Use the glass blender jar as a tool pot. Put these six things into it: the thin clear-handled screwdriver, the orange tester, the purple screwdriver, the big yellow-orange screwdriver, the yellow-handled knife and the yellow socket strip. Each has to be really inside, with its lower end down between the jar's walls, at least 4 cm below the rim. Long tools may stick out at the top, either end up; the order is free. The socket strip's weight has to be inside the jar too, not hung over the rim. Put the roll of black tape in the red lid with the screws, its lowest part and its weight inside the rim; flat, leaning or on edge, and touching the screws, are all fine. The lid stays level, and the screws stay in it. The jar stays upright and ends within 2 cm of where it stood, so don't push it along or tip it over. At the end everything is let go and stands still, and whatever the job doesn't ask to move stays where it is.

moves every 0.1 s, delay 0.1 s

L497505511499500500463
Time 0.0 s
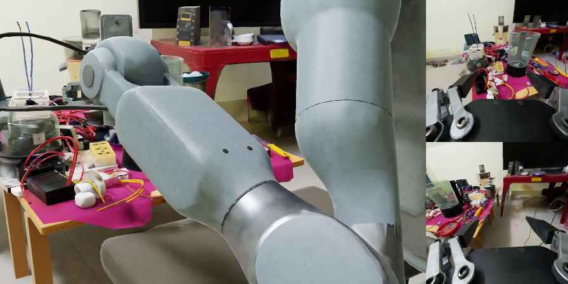C517 R598546553431530566570500572101e688552426 L454543466471527592596502529101e525556331

L494510521497499499463
L493514529496499499471e460495506
L493514533497500499490e454491506
L495516531496500499500
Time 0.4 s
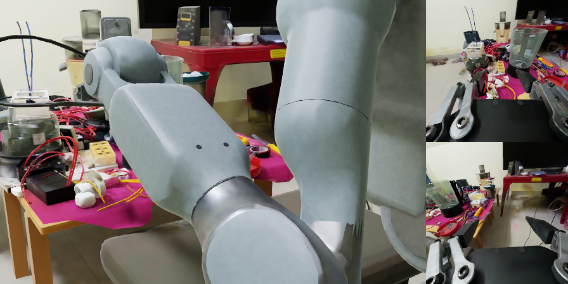C517 R598546553431530566570500572101e688552426 L451547476470531590595502531065e515556335

L493516530496500498500
L493515532496500498500e459494519
L492514531496499499500e458489516
L493516531495499499500
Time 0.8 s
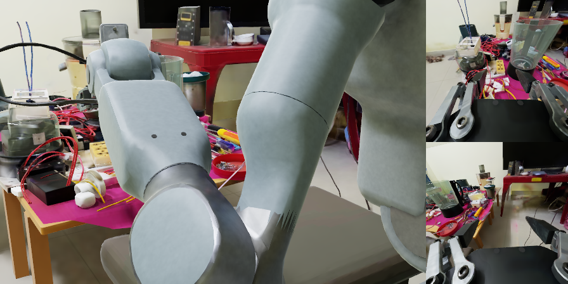C517 R598546553431530566570500572101e688552426 L448553488470537588595502532065e500555342

L493517532495499498500
L493513527496499499500e469493522
L492515527496499499500e469490521
L491518529495499499500
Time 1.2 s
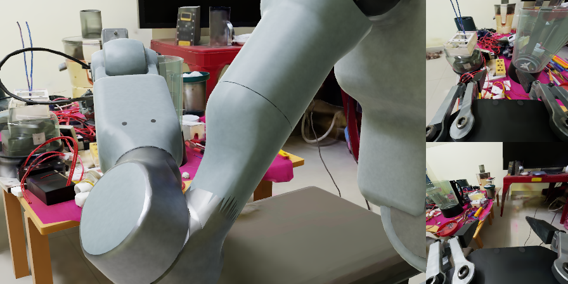C517 R598546553431530566570500572101e688552426 L445559500469543585594502533065e488553351

L494513520497500499500
L493513519497499499500e479490517
L491518522496499498500e477490522
L490519523495499498500
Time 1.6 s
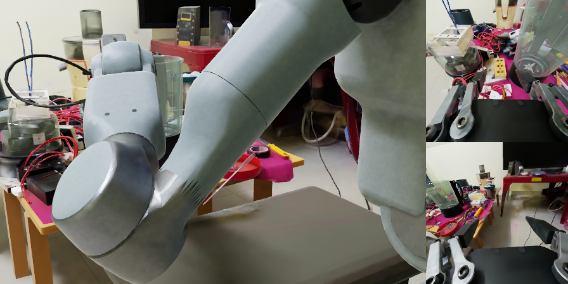C517 R598546553431530566570500572101e688552426 L443565509469547583594502534065e480551359

L492518517496499498500
L495515513e488492512
L496515509499499499500e486487506
L496513506498499499500
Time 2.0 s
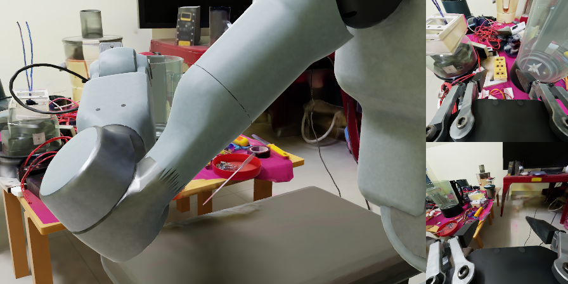C517 R598546553431530566570500572101e688552426 L441570514470550581594500535064e476550365

L498510505
L497507505e489489504
L498507505499499499500e486484503
L496507503
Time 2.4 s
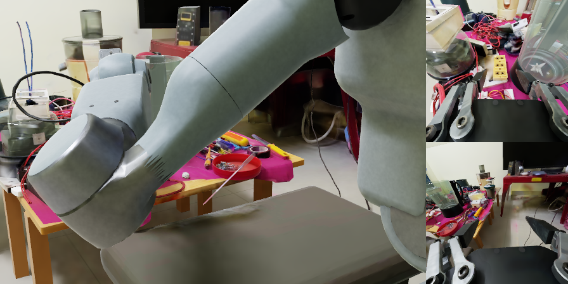C517 R598546553431530566570500572101e688552426 L440574516470552580593499536064e472547367

L498507504
L498506503
L500503502e491488501
Le491487500
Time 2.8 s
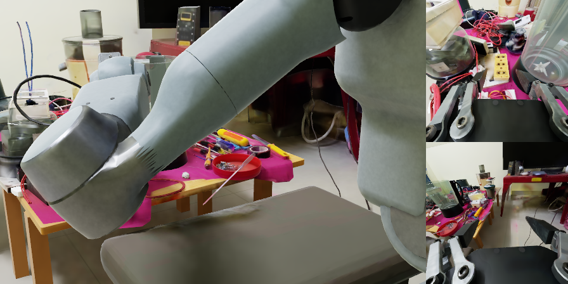C517 R598546553431530566570500572101e688552426 L440576518470552580593499536064e470544368

L497500499
L500501500
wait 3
L498515506
L497528512499499499500
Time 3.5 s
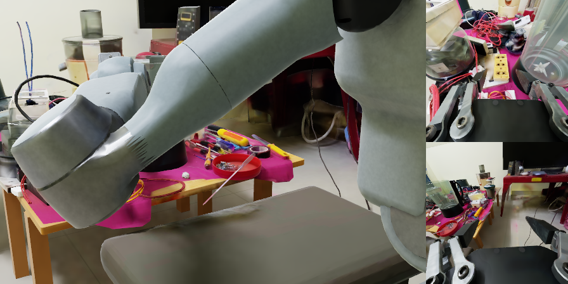C517 R598546553431530566570500572101e688552426 L439577519469552580593500536064e468542369

L498530511
L497523508e496498509
L496522507e495495507
L497521504
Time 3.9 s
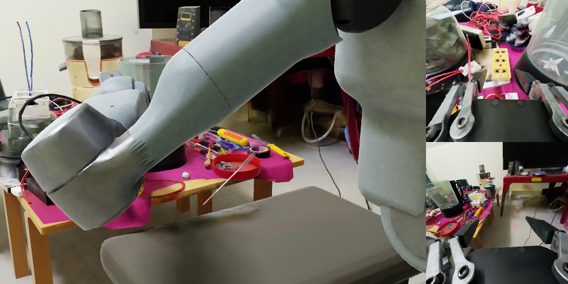C517 R598546553431530566570500572101e688552426 L438588522469553579593499537064e469545373

L498516504
L499508503
L499505502
L500502502
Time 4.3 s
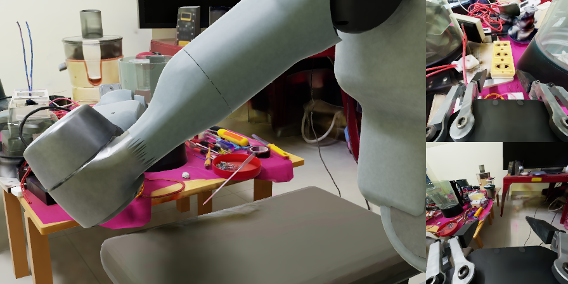C517 R598546553431530566570500572101e688552426 L437592523469554578593499537064e469545374

Le496495501
L501499501500500500460e496495501
L498499500500500501460
L499499500500500501460
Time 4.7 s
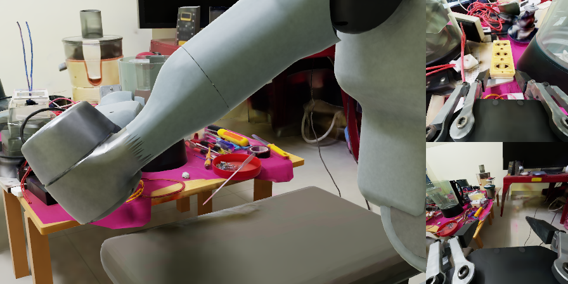C517 R598546553431530566570500572101e688552426 L437593524469554578593499537049e468544374

L500499500500500500460
L500499500500500500460
L500499500500500500460
L501486496
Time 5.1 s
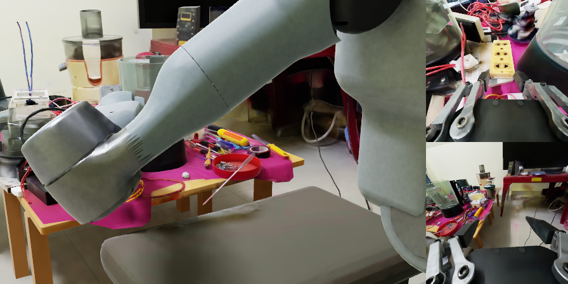C517 R598546553431530566570500572101e688552426 L437593524469554578593499537049e468543374

L503473493
L504457491
L507450489
L505466494
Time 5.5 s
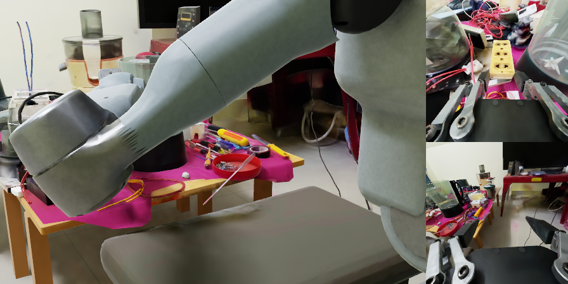C517 R598546553431530566570500572101e688552426 L438583520469555578593499538049e466540371

L504486500e495491496
L502500500e497494499
hold
L500498501
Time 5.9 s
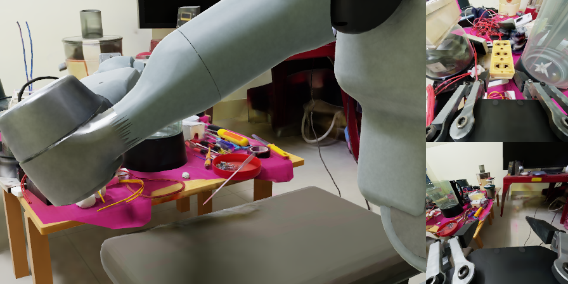C517 R598546553431530566570500572101e688552426 L439577519469554578593500537049e464536370

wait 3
L496487503499504501490
L493476506496507502490
L483461508494509504490
L482453510493512504490e478461515
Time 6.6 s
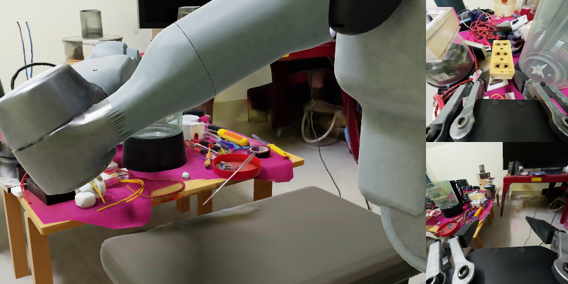C517 R598546553431530566570500572101e688552426 L439571520474557578595502530049e461531371

L480447510493512505490e471432514
L480446509492511505490
L483447508491511505490
L485446507491512505490
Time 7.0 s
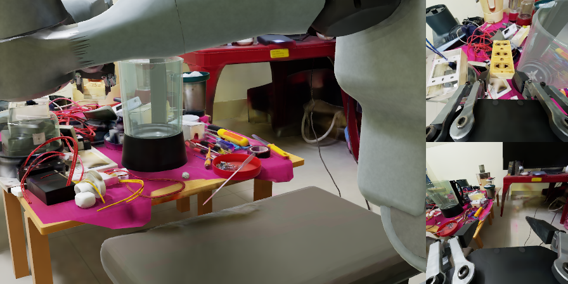C517 R598546553431530566570500572101e688552426 L435549526487564576599509509049e453504379

L487441506489512506490e499400525
L488436507488511506490e509395530
L494435505486510507490e521391535
L494432502486509508490e533397537
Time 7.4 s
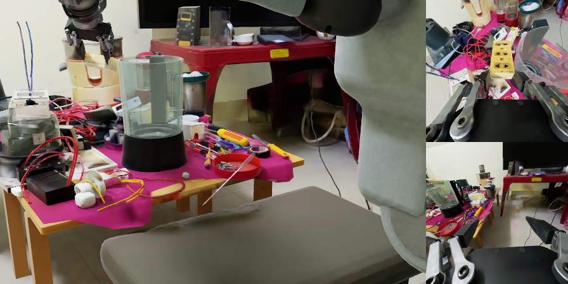C517 R598546553431530566570500572101e688552426 L437533529496573568599513492049e453476388

L503442499486508507490
L512460496485507505490
L521474497485507504490
L523479498486507504490
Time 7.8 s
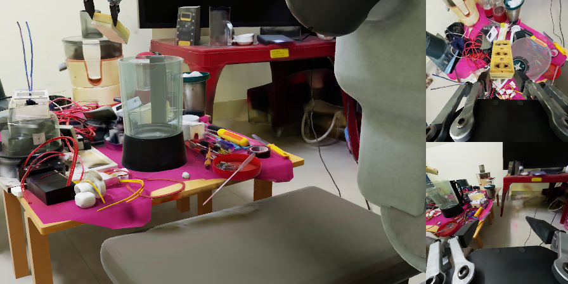C517 R598546553431530566570500572101e688552426 L443514529500586552595516474049e466444403

L514488497490504503490e532471525
L514493499491503503490e530477524
L516497497490504502490
L520497499491504502490
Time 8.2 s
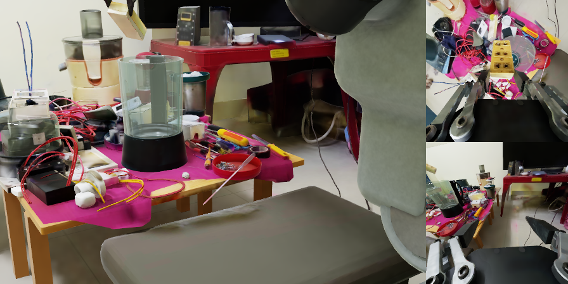C517 R598546553431530566570500572101e688552426 L455510528501594535592513462049e480432415

L508497500495502502490
L506503500495502501490e523490518
L505507500495502501490e525490521
L503507498494501502490
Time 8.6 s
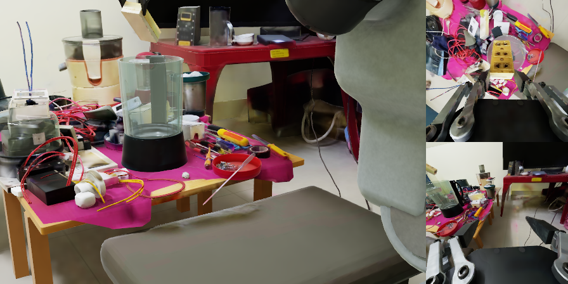C517 R598546553431530566570500572101e688552426 L460511529501596528590511457049e487429422

L501504498496500501490
L502504500497501501490
L503505500496501501490e513498513
L503505500496501501490e515498515
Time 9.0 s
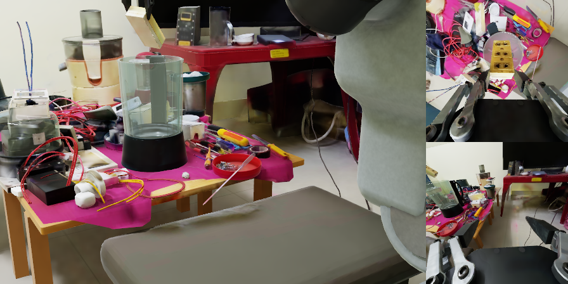C517 R598546553431530566570500572101e688552426 L462512528501597523589510455049e492428427

L502505500497501501490
L500503500
hold
hold
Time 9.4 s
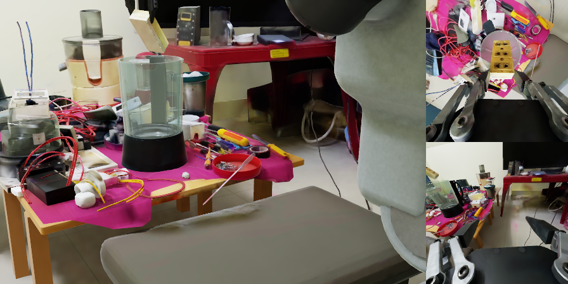C517 R598546553431530566570500572101e688552426 L463514528500598520588509454049e495428430

hold
hold
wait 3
L499512502497501501490
L498524503495502501490
